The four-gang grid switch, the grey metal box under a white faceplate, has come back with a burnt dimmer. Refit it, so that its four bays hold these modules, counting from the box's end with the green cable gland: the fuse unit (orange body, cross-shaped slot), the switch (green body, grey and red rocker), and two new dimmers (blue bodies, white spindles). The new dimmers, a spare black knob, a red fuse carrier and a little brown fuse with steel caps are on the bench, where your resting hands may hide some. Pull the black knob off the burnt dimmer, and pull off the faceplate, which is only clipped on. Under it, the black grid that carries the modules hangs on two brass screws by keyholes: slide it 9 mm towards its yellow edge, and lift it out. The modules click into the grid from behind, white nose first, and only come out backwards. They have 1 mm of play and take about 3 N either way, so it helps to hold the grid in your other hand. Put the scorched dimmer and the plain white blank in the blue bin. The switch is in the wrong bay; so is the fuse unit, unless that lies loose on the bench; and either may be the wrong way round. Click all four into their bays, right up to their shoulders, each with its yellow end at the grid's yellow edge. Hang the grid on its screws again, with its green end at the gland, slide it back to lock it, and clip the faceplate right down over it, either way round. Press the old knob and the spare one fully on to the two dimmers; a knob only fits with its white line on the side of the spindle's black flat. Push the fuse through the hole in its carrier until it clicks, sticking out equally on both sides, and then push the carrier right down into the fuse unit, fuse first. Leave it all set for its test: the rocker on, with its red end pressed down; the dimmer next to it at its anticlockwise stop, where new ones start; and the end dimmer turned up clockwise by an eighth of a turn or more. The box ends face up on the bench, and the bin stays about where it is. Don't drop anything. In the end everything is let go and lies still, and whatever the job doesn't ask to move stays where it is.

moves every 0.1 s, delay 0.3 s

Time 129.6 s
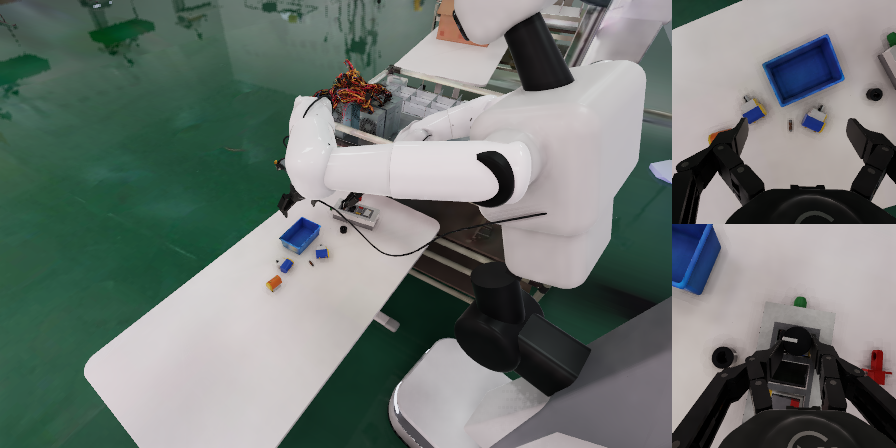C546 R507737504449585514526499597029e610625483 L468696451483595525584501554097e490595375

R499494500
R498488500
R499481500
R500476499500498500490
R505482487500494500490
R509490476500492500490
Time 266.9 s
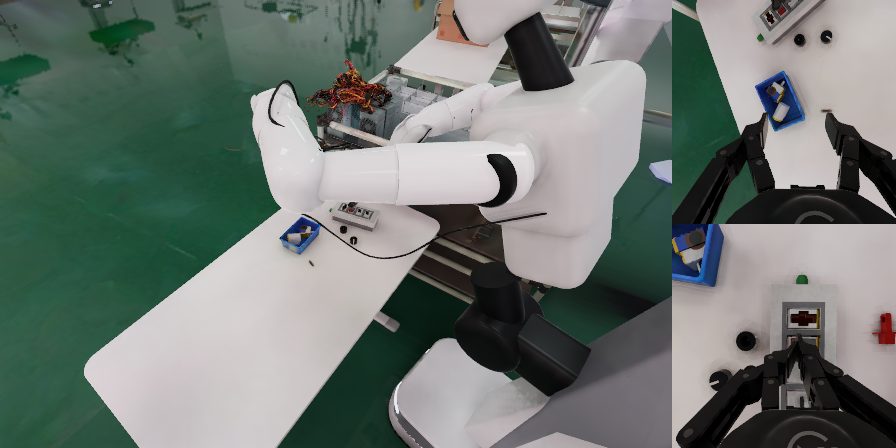C546 R512733497459590516539502592000e605618486 L481676445511590542551531420059e485584353

R501508498
R500508497
R500508498
R501507497
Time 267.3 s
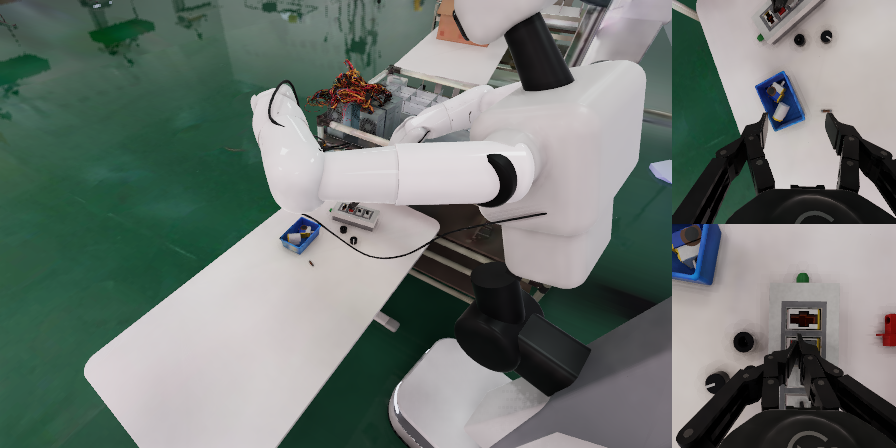C546 R512736497459590515539503592000e605619485 L481676445511590542551531420059e485584353

R502504498
R503503499
R503503499
R503503499
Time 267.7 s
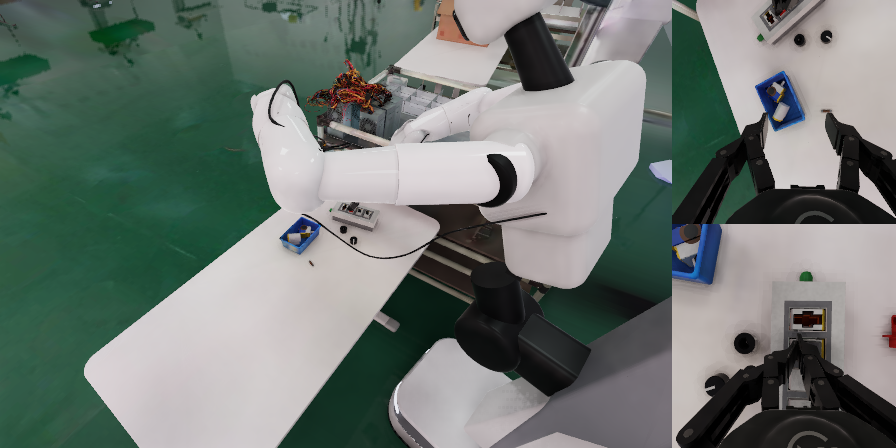C546 R511737496458590515539503592000e605620484 L481676445511590542551531420059e485584353

R503503499
R503503499
R503503499
R503503499
R502492499 L500500500500500500484
R502481498 L500500500500500500484
R500473502499500500500 L505512507501495498489
R499471506498501501500 L510524514501491496500
R500475508498501501540 L514532515500491495500
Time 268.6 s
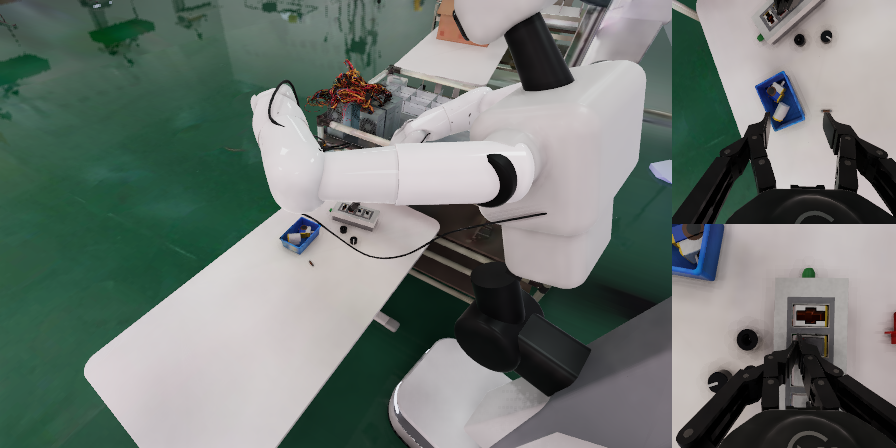C546 R512736495459590514539503592000e605619485 L481676445511590542551531420050e485584353

R501479508498501501540 L515531517501491495500
R502481507497501501533 L516530517501491496500
R500486506498501501514 L510520510500495498500
R500487508498501501500 L511520512501496497500
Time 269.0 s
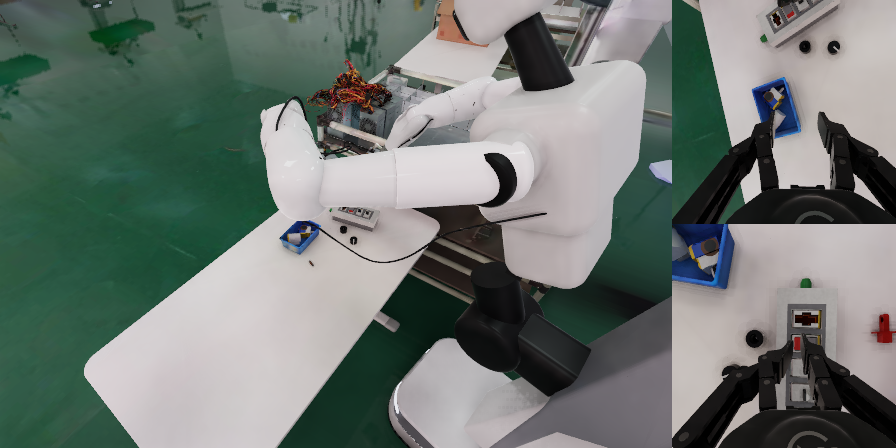C546 R512725496459590511539506592029e607613489 L485687451511589545565528429044e486590355

R501486506 L512525516501492495500
R501483511498501501500 L516531516500491495500
R501488507 L510520512500495497500
R501488509498502501500 L511520512501495497500
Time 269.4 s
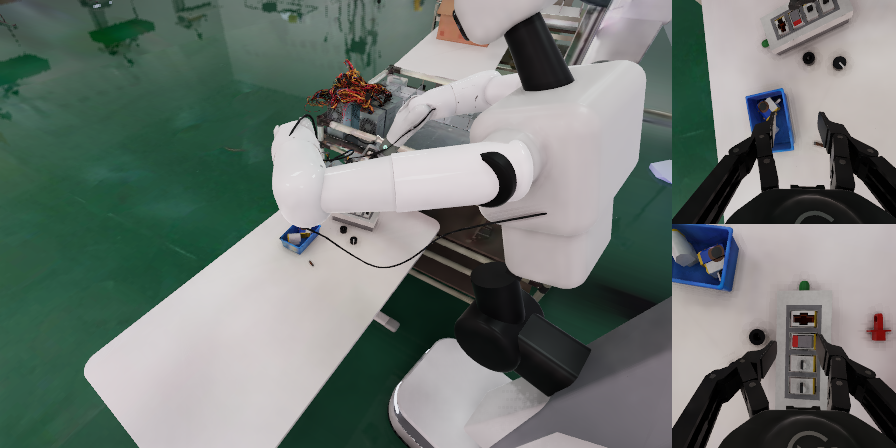C546 R513720498458590509539509591043e609610492 L490696456511588547573525437044e487596357

R502487508497501501500 L512525516501491495500
R501484512497501502500 L517531516500492495500
R501489510 L511520512501495497500
R502489509498502501500 L511520512501494497500
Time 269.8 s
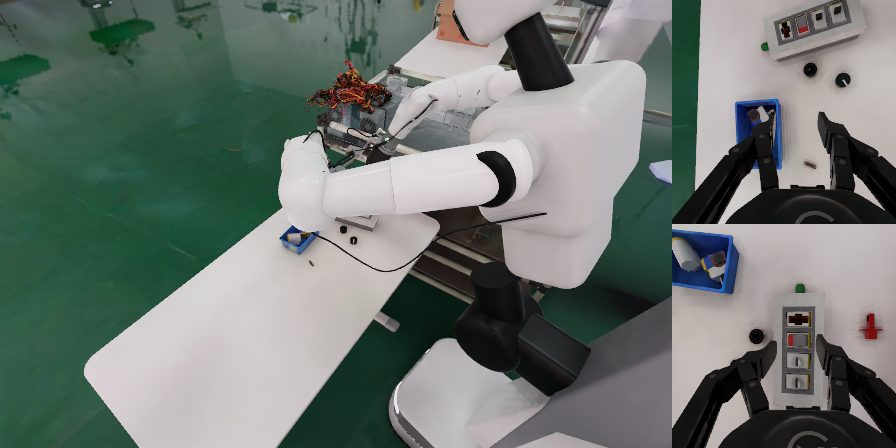C546 R514716499458590506539512591043e611608494 L493704461510587549581521445044e488601360

R502487509 L511526515501491495500
R502484513498501501500 L516532516501492494500
R501489509 L510521510500494496500
R502489509497502501500 L510520512500494496500
